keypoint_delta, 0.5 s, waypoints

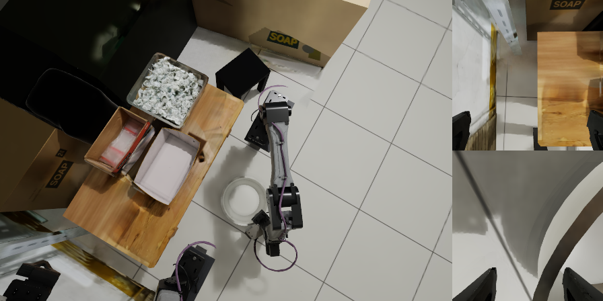R 166 1205 -119, -12 98 14, -66 -18 73, 49. L -409 546 -189, -42 88 23, 47 0 88, 90. Camera 1260, 0 98 18, 100 0 0

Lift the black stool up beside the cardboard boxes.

R503479495502501499497499506
